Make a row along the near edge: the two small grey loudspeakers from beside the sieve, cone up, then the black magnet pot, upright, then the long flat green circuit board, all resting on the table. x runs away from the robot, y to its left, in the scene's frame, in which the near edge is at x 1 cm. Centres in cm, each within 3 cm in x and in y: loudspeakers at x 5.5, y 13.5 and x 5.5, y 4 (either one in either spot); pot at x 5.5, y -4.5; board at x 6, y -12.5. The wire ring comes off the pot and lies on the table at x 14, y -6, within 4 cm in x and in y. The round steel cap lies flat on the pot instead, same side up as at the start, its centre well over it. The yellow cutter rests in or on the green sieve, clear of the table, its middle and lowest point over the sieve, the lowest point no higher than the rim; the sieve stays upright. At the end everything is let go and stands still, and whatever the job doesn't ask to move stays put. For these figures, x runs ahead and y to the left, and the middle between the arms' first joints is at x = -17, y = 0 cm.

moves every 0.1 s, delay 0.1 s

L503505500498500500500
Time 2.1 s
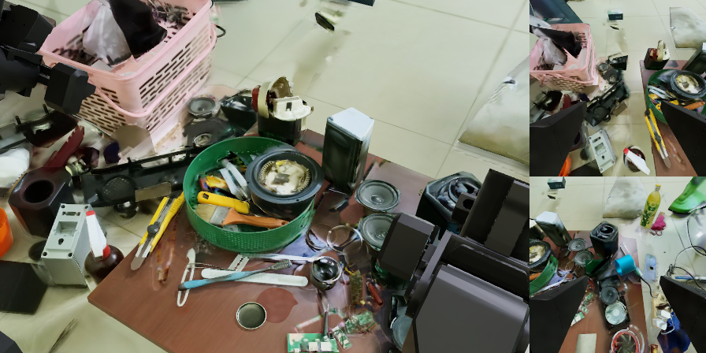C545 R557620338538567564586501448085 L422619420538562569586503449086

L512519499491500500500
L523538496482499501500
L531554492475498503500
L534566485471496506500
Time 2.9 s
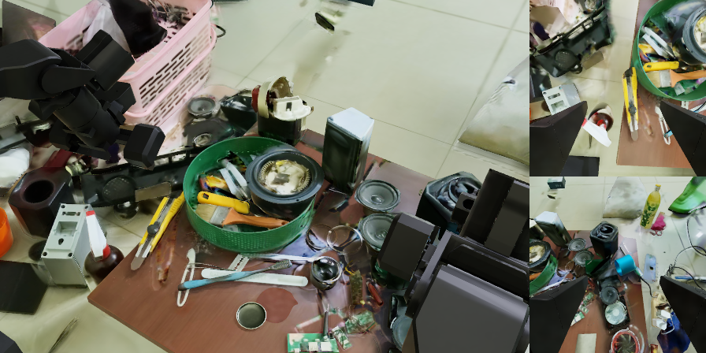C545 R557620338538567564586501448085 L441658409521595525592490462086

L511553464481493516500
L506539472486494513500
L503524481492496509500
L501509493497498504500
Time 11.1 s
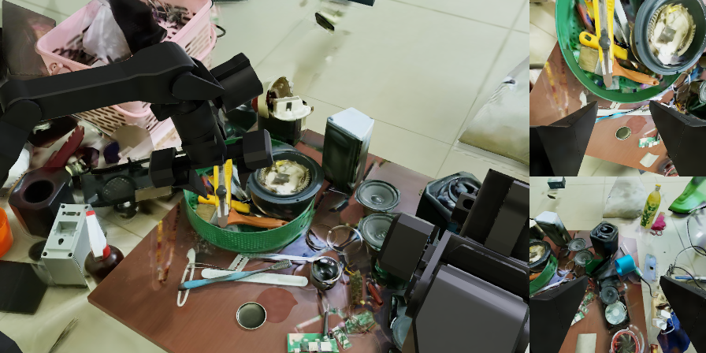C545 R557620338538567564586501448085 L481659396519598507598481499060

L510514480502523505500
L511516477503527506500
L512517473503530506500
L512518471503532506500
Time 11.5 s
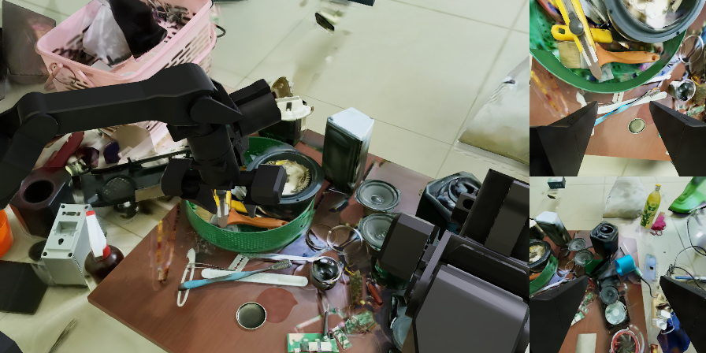C545 R557620338538567564586501448085 L484664389515599505594487468060

L511519468503535506500
L511519467502536506500
L509520468502535506500
L507520468502534506500
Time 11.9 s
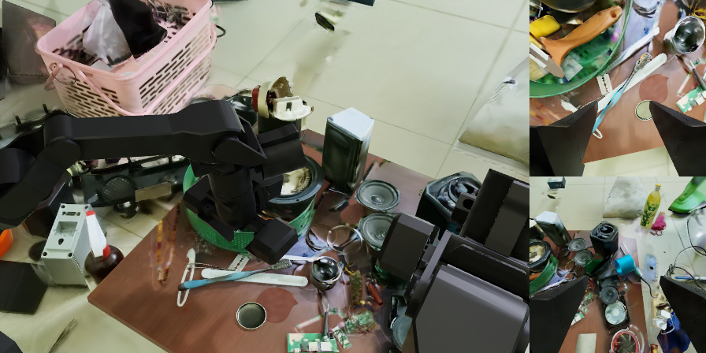C545 R557620338538567564586501448085 L489672376509600502569495428060

L505519469502533506500
L504516473501530505500
L503514476500526504500
L503512481500521503500
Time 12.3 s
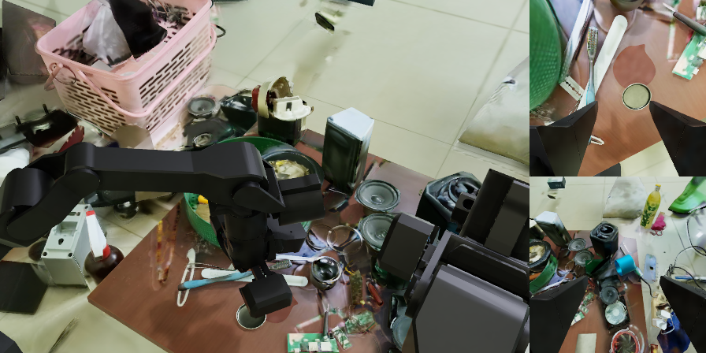C545 R557620338538567564586501448085 L490679364502600501532500405060

L501509486500515503500
L501505492500509502500
L501501496500504501500
hold
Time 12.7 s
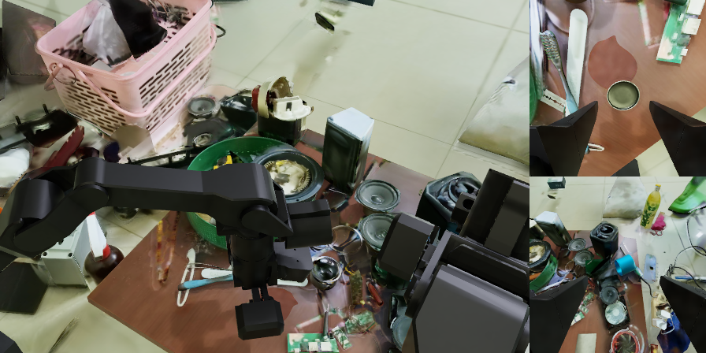C545 R557620338538567564586501448085 L491682359499600500514501401060

hold
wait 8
L500502500
L500504500
L500506500
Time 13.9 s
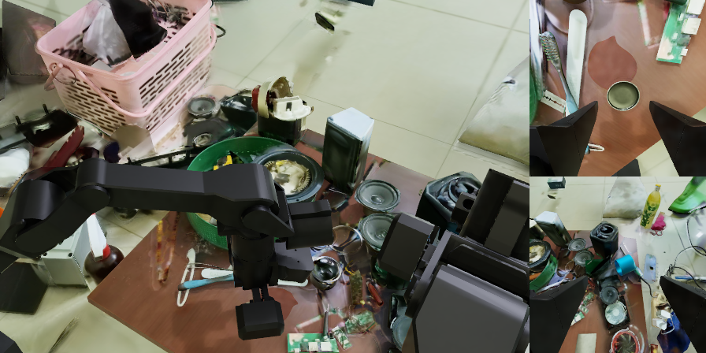C545 R557620338538567564586501448085 L491683359499600500514501401060

L500506499
L500505500
L500505500
L500505500
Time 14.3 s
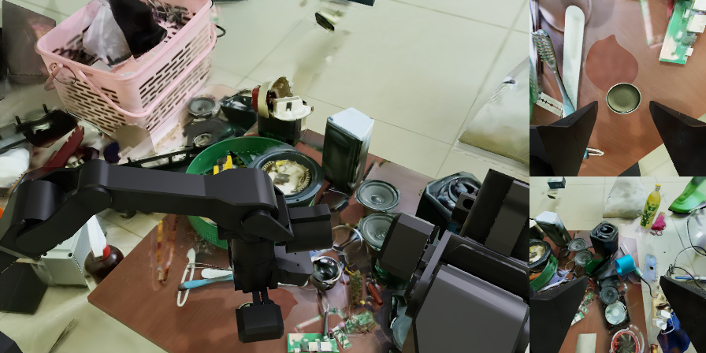C545 R557620338538567564586501448085 L491684359499600500514501401060

L500504500
L500505500
L500506499
L501505499
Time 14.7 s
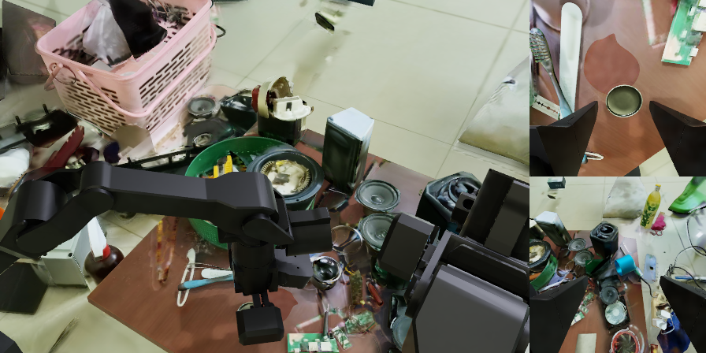C545 R557620338538567564586501448085 L491686359499600500514501401060

L500504500
L500504500
L500505500
L500504500
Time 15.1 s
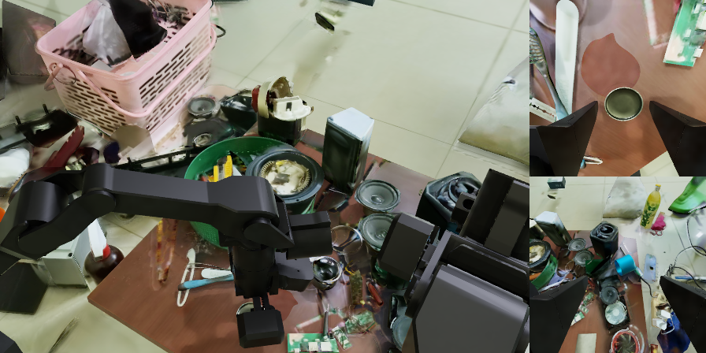C545 R557620338538567564586501448085 L491688359499600500514501401060

L499505500
L500503500
L500500500
L500500500
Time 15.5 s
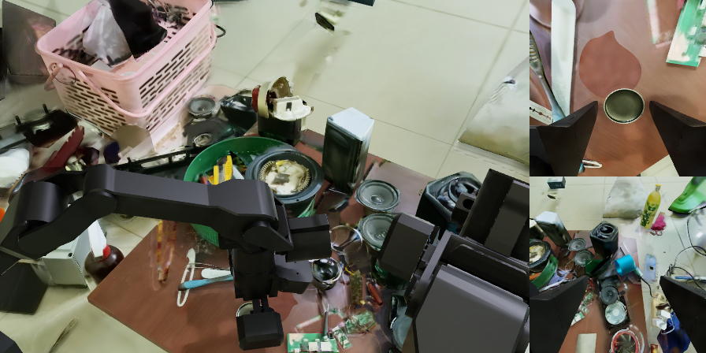C545 R557620338538567564586501448085 L491689359499600500514501401060

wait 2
L499500500
hold
L500499500500501500476
L500499500500500500476
L501499499500500500487
L500500499500500500495
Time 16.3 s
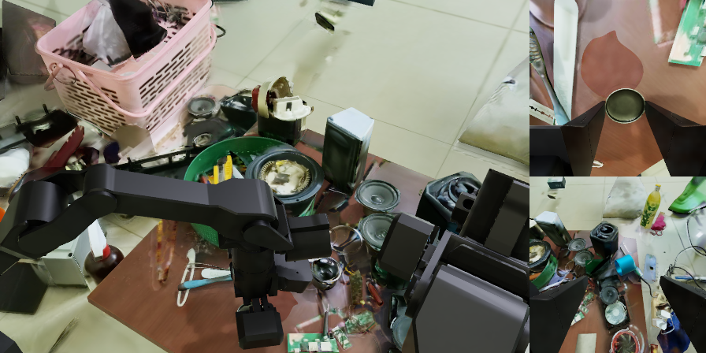C545 R557620338538567564586501448085 L491689359499600501513501401042

L499500501500500500495
L499500500500500500495
L501477500500500500505
L501454500
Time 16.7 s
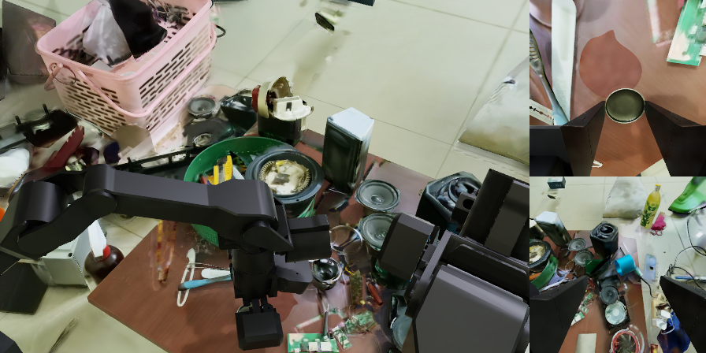C545 R557620338538567564586501448085 L491688359499600501513501401043

L484451506502497495500
L467460512504493491500
L458469517504491490500
L459467517504491490500
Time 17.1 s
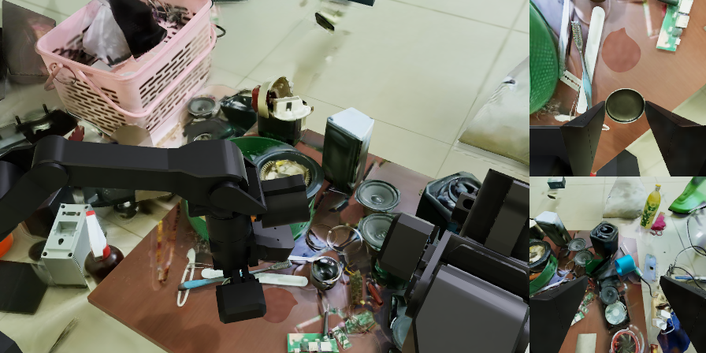C545 R557620338538567564586501448085 L483671362506600504519502402043

L459466516504492490500
L460467516504491490500
L459467516504491489500
L458466516505491489500
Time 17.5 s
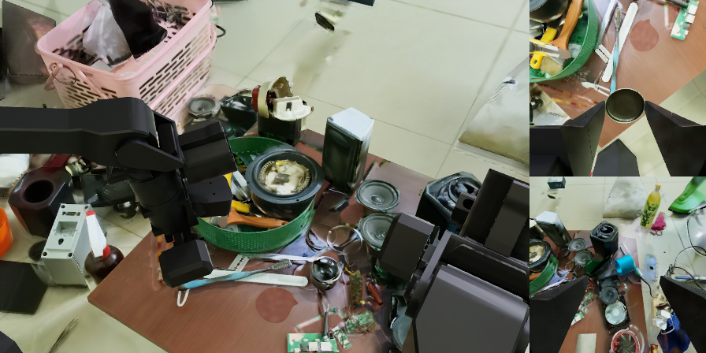C545 R557620338538567564586501448085 L467657368519598510531504405043

L458466515504491490500
L459467516504491490500
L459467516504491490500
L458466515504491490500
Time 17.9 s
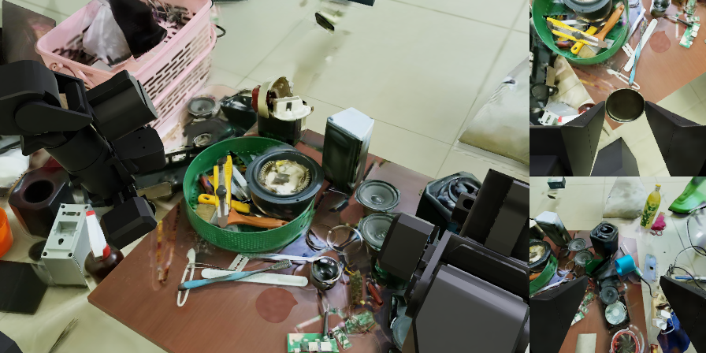C545 R557620338538567564586501448085 L450643375531593519544504410043

L457466515504491490500
L458467515504492490500
L475481509503495494500
L492493504501498498500
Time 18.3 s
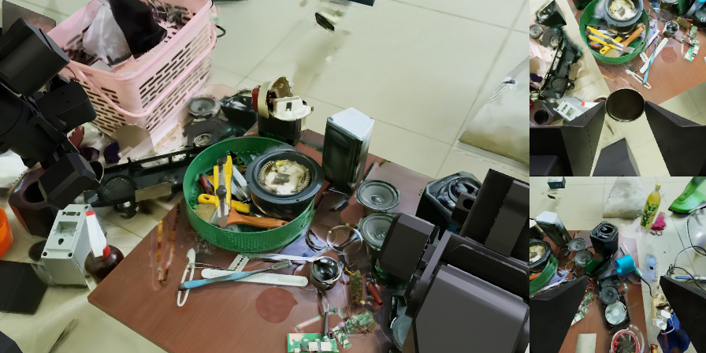C545 R557620338538567564586501448085 L435630381540587528554502416043

hold
hold
hold
hold
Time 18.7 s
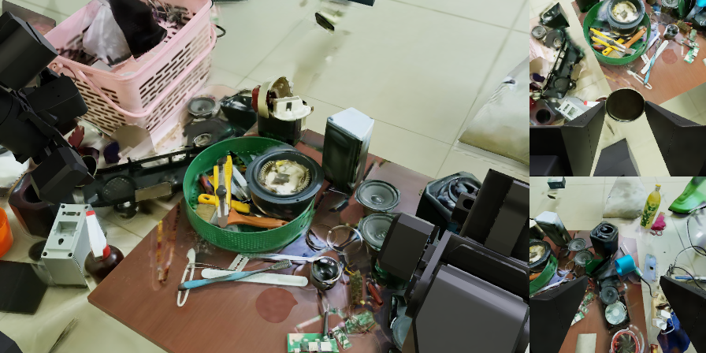C545 R557620338538567564586501448085 L434629381541587528555501416043

R499502501500500501500
R498506504500501504500
R495512507499503508500
R492518510498505511500
R488524513497506514500
R485528515496508517500
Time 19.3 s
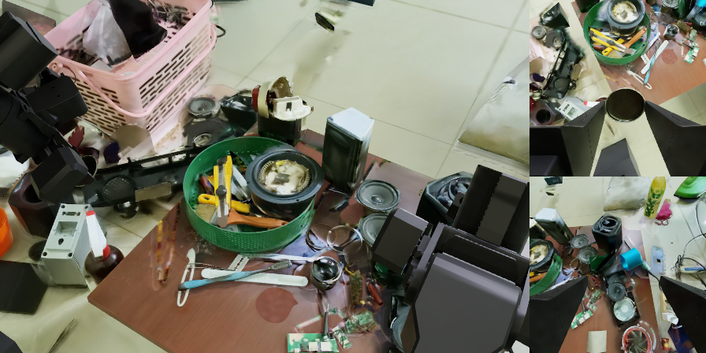C545 R554625341533572561583509445085 L434629381541587528555501416043

R483532516495510519500
R479536516494511520500
R477538514492512520500
R475540513491514519500
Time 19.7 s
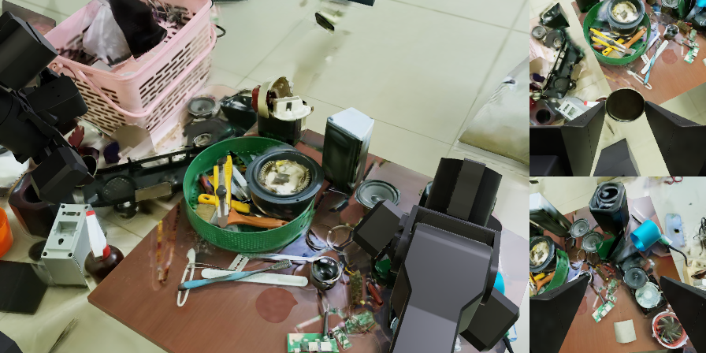C545 R547639347521583551569524432085 L434629381541587528555501416043

R472541511489516518500
R470541508488517517500
R470541505487517515500
R471540502487517513500
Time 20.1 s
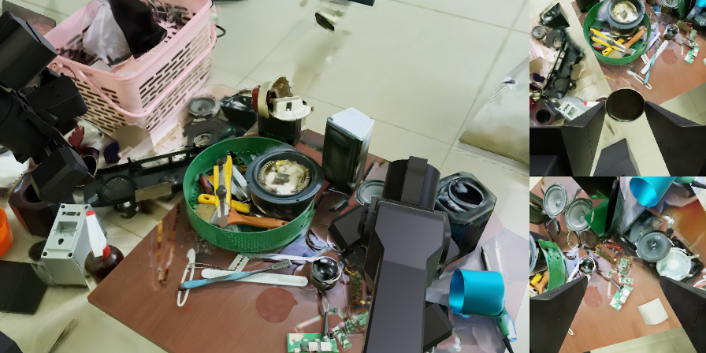C545 R536656350509594534546527415085 L434629381541587528555501416043

R472537500486517511500
R473534497486517509500
R475531496487515506500
R478527495489514504500
